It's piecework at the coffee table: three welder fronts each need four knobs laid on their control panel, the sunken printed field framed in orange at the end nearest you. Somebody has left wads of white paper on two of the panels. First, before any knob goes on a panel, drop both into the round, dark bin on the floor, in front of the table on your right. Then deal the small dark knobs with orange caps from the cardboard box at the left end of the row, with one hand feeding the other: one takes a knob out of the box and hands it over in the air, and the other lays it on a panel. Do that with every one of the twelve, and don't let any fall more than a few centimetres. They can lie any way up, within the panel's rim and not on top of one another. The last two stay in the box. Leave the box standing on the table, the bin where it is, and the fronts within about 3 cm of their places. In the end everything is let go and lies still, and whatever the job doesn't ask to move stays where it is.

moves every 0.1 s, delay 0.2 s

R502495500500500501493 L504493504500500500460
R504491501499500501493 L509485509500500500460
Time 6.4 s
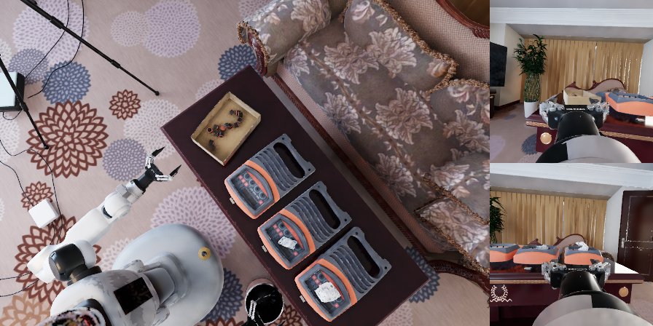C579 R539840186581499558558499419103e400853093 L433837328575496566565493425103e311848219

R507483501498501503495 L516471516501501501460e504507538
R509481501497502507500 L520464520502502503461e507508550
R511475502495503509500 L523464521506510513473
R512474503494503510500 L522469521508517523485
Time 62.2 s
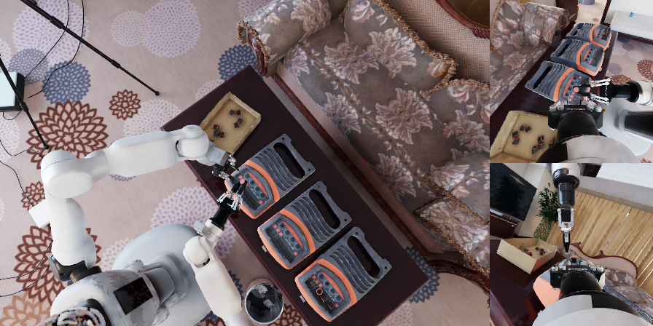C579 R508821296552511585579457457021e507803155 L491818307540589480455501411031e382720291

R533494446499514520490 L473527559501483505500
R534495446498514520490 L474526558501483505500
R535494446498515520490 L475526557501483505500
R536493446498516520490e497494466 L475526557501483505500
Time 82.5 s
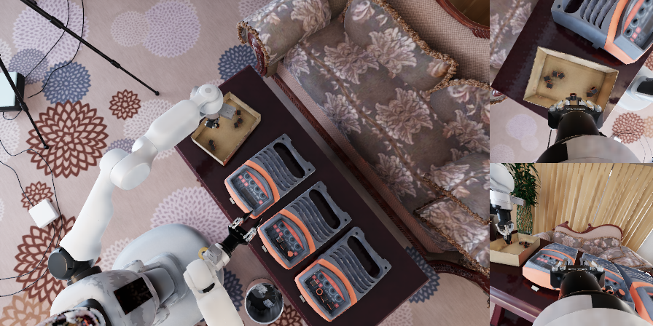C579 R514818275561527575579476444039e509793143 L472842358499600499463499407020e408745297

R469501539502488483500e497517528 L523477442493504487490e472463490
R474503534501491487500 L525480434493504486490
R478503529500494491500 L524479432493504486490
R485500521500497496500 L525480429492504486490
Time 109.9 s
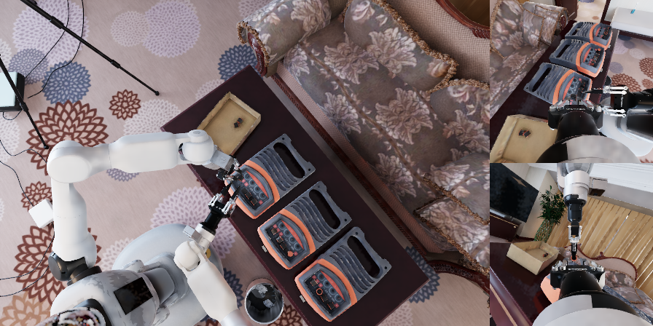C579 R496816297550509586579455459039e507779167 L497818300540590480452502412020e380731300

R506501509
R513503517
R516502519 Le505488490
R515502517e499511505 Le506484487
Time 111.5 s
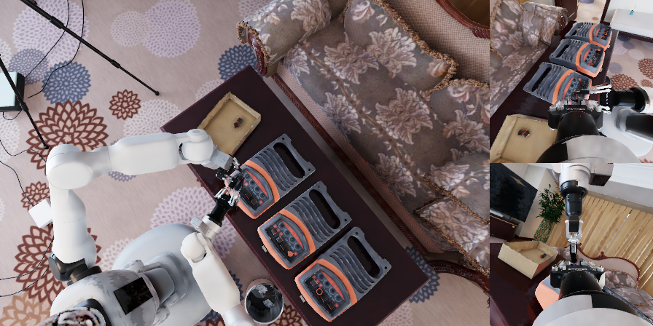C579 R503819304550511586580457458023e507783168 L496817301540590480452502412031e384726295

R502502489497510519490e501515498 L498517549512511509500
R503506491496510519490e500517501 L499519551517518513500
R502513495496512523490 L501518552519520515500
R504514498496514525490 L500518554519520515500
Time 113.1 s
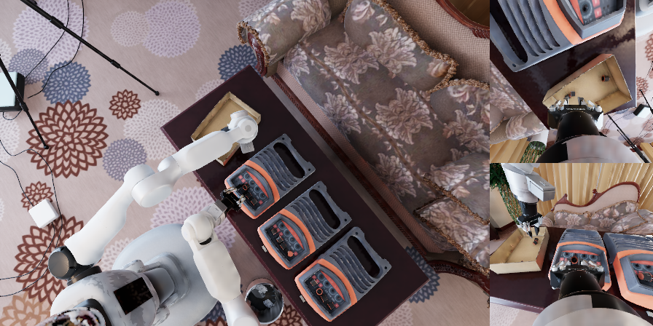C579 R507839298553561559573503431023e504790175 L492842360488594534404498472031e427754287

L499499502
L499499502
hold
hold
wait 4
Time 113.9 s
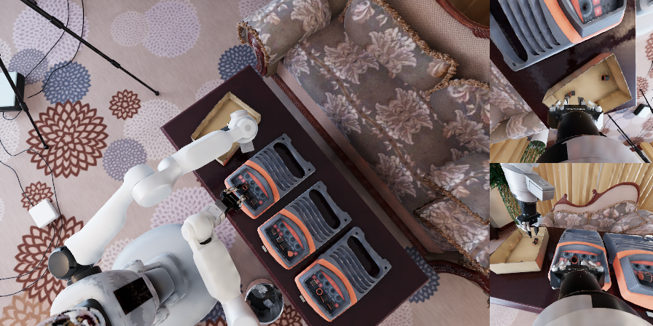C579 R507839297553561559573503431022e504788175 L492842361488593534404498472031e427754287

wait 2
R500500500500500500514 L500508502
R500500500500500500510 L499515503
R500500500500500500508 L498524505
Re500488500 L497526506
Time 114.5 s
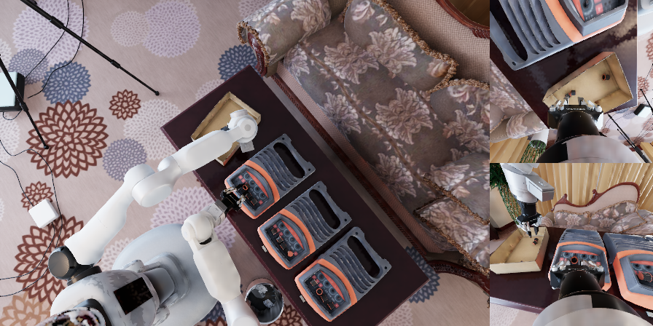C579 R507839297553561559573503431030e504787175 L492845362489593534404498473031e427756288

R499497499e500484500 L497523507
R499492497 L498518506
R497489496500499498500 L499513506
R495487495500498497500 L499510504
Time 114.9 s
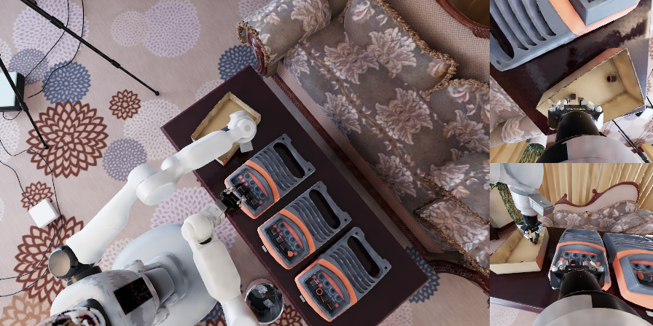C579 R507838297553561559573503431031e504784175 L491853364488593534404498472031e428761289

R495486495502496493500 L499505502500500500478
R495486496503494489500e502485493 L500502501500500500478
R494490495503492486508e501484492 L500501501501500500484e497503504
R494488496503491484508 L500501500500500500491e496503505
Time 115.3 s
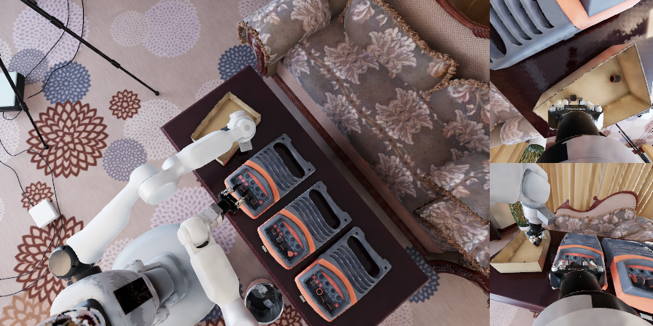C579 R505832296555554563576498435031e505781173 L491856365488593534404498472019e428763290

R492490495502491484506 L502492492499500500491
R491489497503491483500 L502481491500500500491
R491489498503490483500 L504469484499499499490
R491491497503490484500 L505465477498498499490
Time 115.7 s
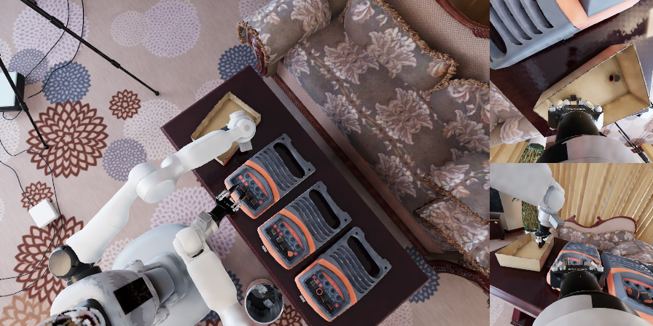C579 R503825296558536573581482444038e505776171 L491852364488593535404498472019e426760290

R492490498503492485500 L506467464492492494490
R492492499502492486500 L507470455486486489490
R492493500502493487500e502505495 L504472449482482485490
R494495500502494489500e502508495 L503475444481479483490
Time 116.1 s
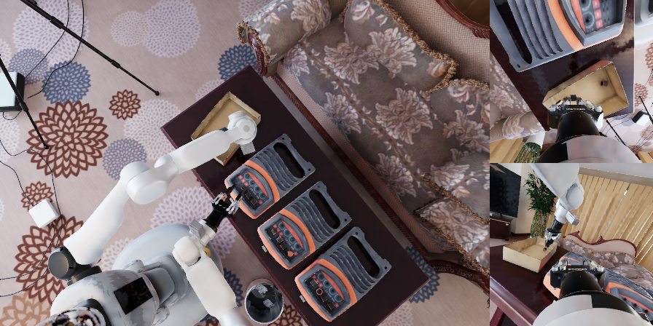C579 R500820296554520582582466454038e506775169 L493838352493597525408503461019e420748290

R494498500501496492500 L503478439480479483490
R495496500501497493500 L503481436479479484490e448480519
R494495501501498496500 L503482436479479484490e444487521
R495496501500498498500 L503481434478480483490
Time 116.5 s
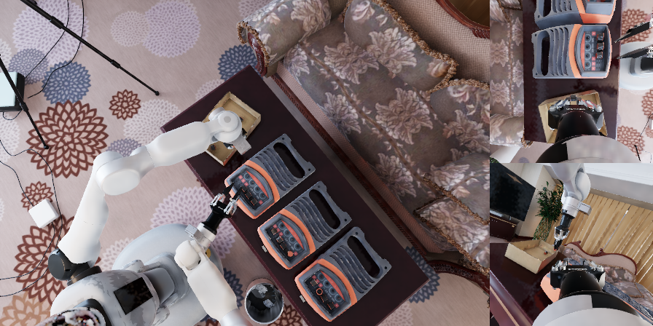C579 R498817297551510586579456458038e506775168 L495828331514599500428510432019e403738296

R497497501e502507497 L501482438482484486490
R499498500e502510497 L500483442485486489490
L501487453491493493490e478487496
L499492466496499497490e493479488
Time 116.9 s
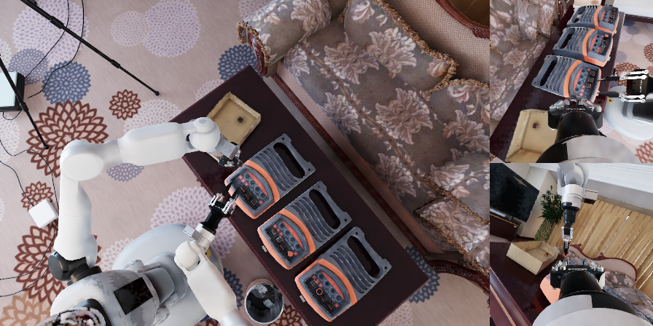C579 R497816297550509586579454459038e506775167 L498820309538591483451504413019e384734301

L498498484
L498500493
L499501497
L500500497
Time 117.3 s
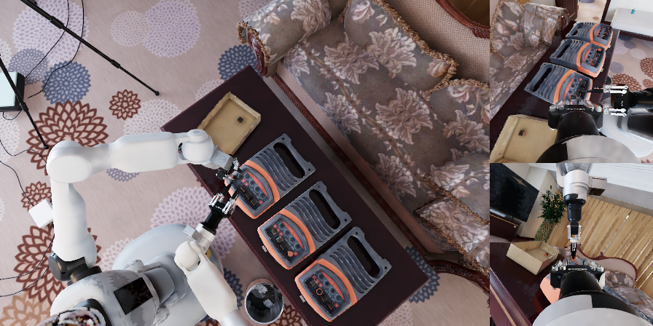C579 R497816297550509586579455459038e506777167 L497818301540589481452503412019e380731300

L500500497
L500500497
L500500497
L500500498
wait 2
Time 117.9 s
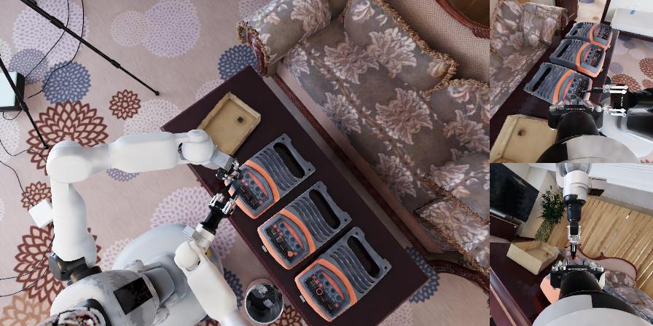C579 R497816297549509586579455459038e506777167 L497818300540589480452502412019e380731300

R505503509
R510505518
R514505520 Le506488489
R513504518e499514507 Le508484486
R508502510501501500469e500513504 L499500502
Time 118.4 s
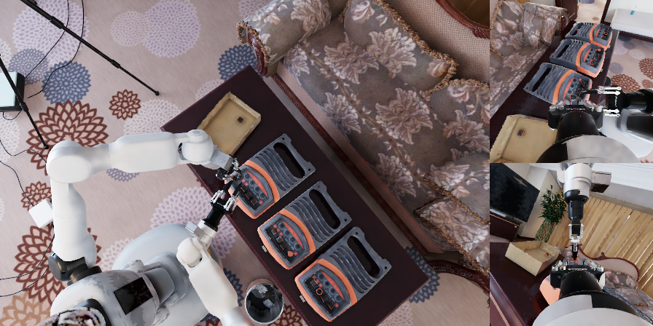C579 R499817303549510587580455460038e506778169 L497818300541589479452502412019e380729299

R504501503501501501469 L499501501
R501499501500501500478
R500499501500500500489
R499499501500500500489
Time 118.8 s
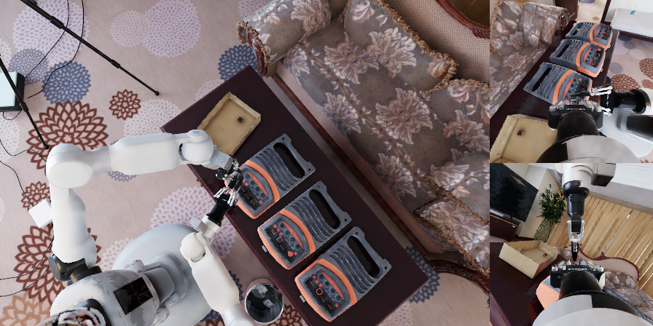C579 R501818305550509586579455459020e506781170 L497818300540589480452502412019e382726296

R499499501500500500489
L500500500500500500514
L500499500500500500513
R502506499500502504490 L496491501500500500510
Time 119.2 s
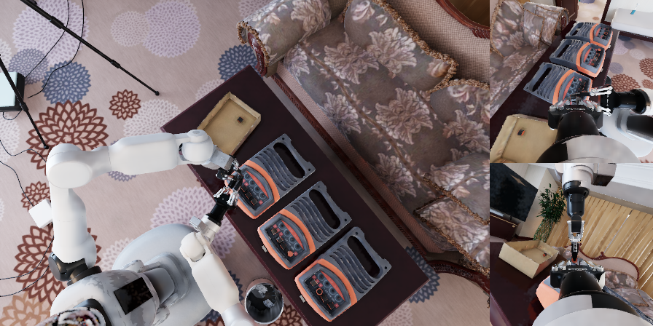C579 R501818305550509586579455459020e506781170 L497818300540589480452502412020e381726296

R505513496498504508490 L491484503e496484486
R502513497497507513490 L480483511e487481486
R498508498497509516490e498520507 L470487518
R496510502496512523490e496525513 L454492526
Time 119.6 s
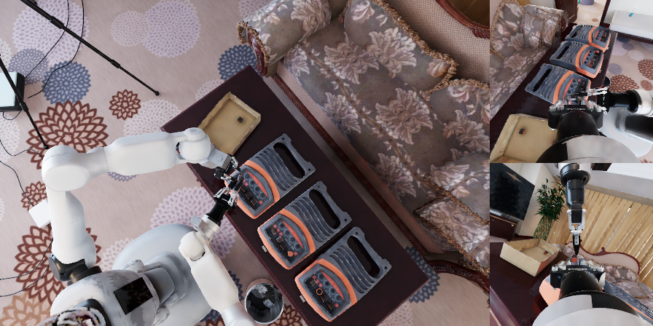C579 R502823303553518583581463455020e506784172 L494813301541589480452502412030e377723294

R499517502494515529490 L442495531
R501513504495515528490 L441497531
R504511504495514525490 L446498528e459502498
R505513503496511520490 L460499521e472500497
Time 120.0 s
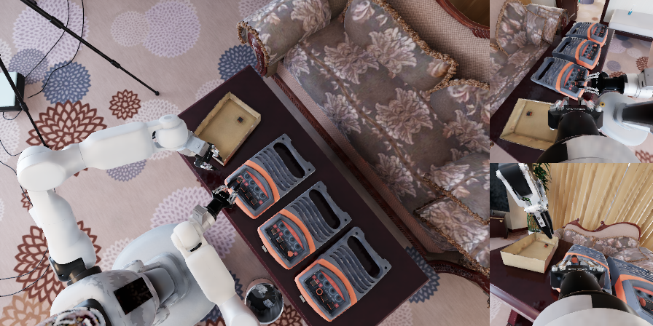C579 R500830303556545569581488442020e504790177 L474810312541589480452502412030e363721293

R505513503497509516490 L472500516
R505515502498506509490 L486501507
R505513503500502502490e499492503 L494501504
R502510501e501490500 L497502501
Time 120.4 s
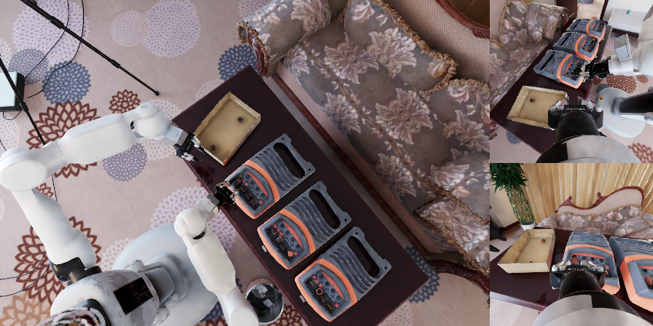C579 R501836304552561560574503433020e502792181 L462809318541589480453502412030e353722293

R503503498 L498501502
R503500499 L498501502
R502501499 L498501502
R502501499 L498502502
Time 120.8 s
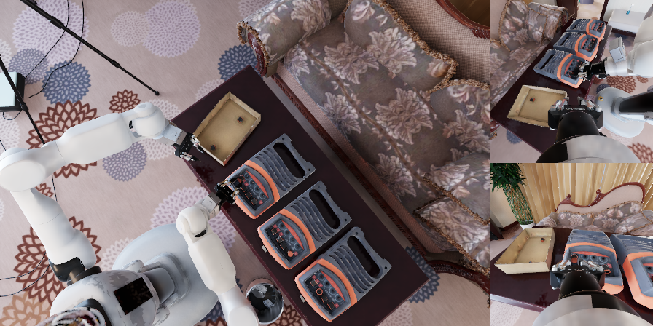C579 R501838304552560560574503433020e501791182 L462809318541589480452502412030e353722293

R502501499 L498501503
R502501499 L498501503
R502501499 L498502502
R502501499 L498502503
L498501503
L498501503
L498502503
L498502503
R500500500500500500514 L498501503
R500500500500500500510 L498501503
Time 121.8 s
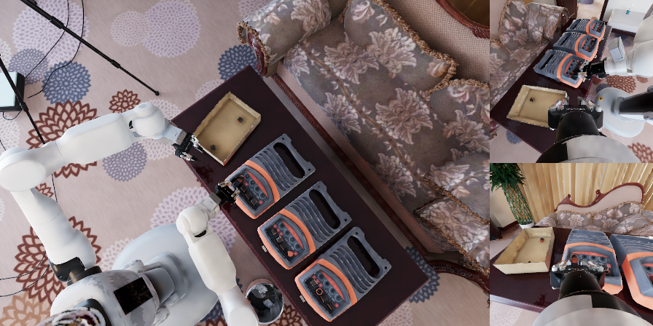C579 R502839304552560560574503433020e502791182 L462809318541589480452502412030e353722293

R500500500500500500508 L498501503
L498502502
L498502503
L499501502
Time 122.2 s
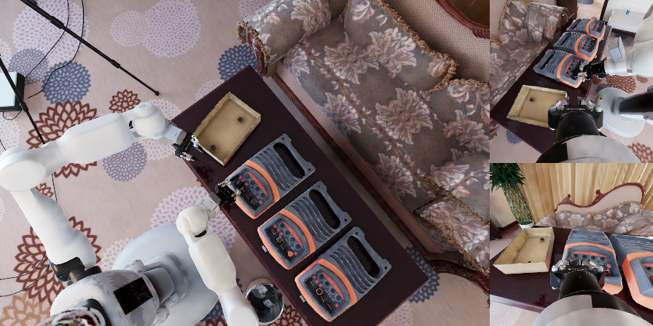C579 R502838304552560560574503433029e502791182 L462809318541589480452502412030e353722293

L499501502
L499501502
L499501502
R497492496
R494484493
R489473489
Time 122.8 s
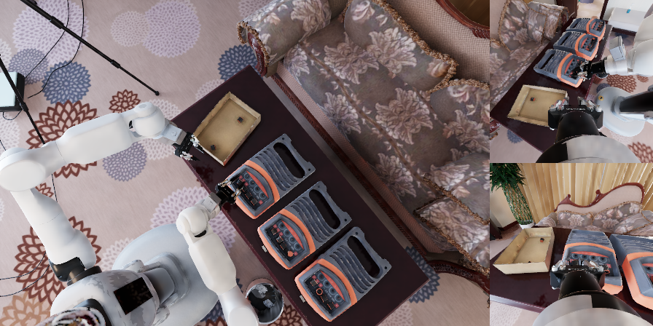C579 R502838303552561560574503432029e502789181 L462809318541589480452502412030e353722293

R487468486e503470494
R486467481e503464490
R488468477
R487475473
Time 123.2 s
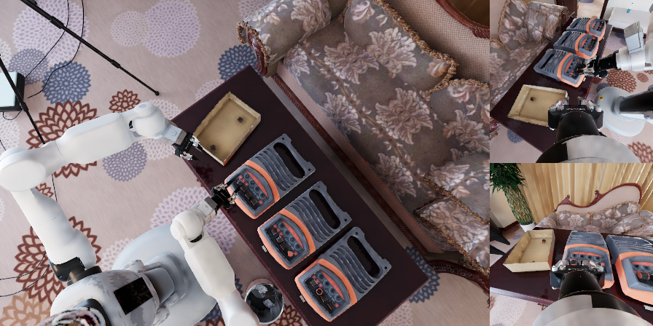C579 R498827297552561560574503432029e503782178 L462809318540589480452502412030e353722293

R486477472e503470481
R489481476e501466483
R493485482
R495495490
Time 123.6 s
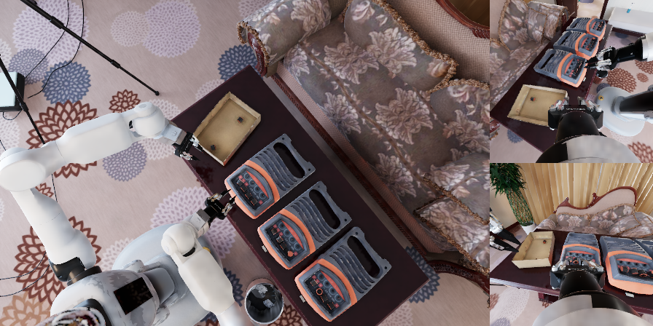C579 R494818287552561560574503432029e504773173 L462809318540589480452502412030e353722293

R497499497e499492498
Re499493500
hold
hold
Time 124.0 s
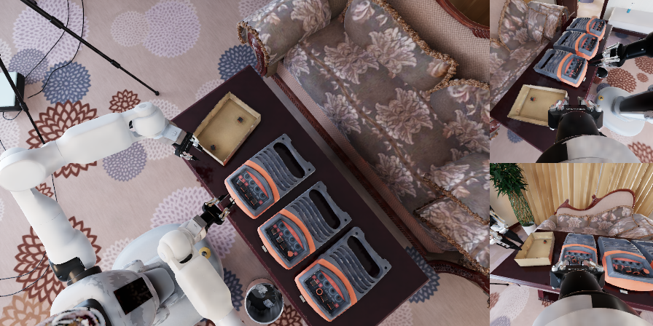C579 R493817284552560560574503433029e504768170 L462809318540589480452502412030e353722293

hold
hold
hold
hold
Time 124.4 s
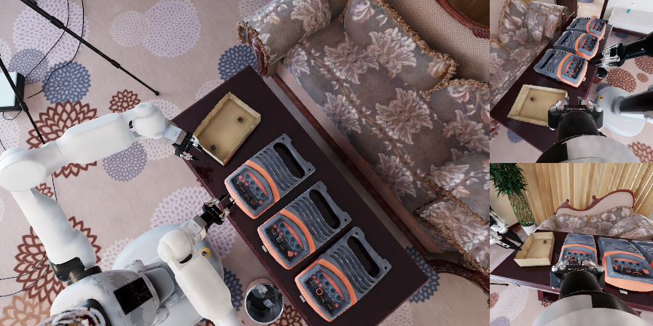C579 R493817284552560560574503433029e504767170 L462809318540589480452502412030e353722293

hold
hold
hold
hold
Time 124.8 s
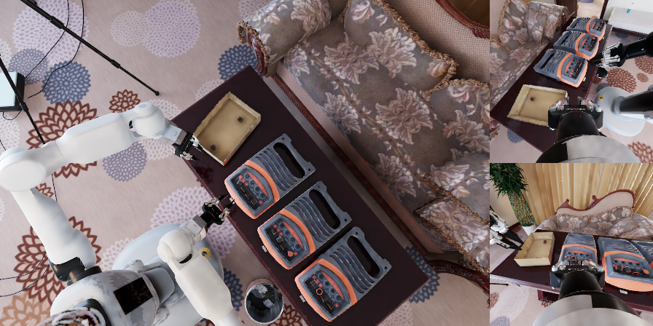C579 R493817284552560560574503433029e504767170 L462809318540589480452502412030e353722293

hold
hold
hold
hold
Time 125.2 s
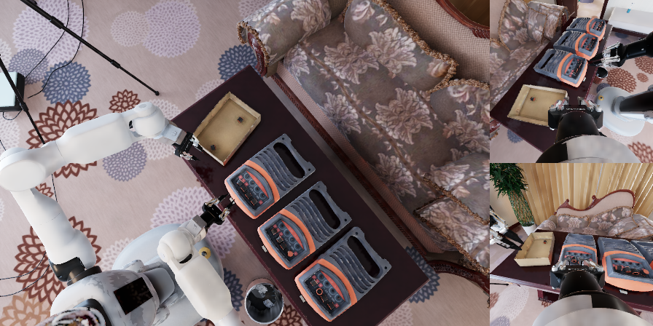C579 R493817284552560560574503433029e504767170 L462809318540589480452502412030e353722293

done
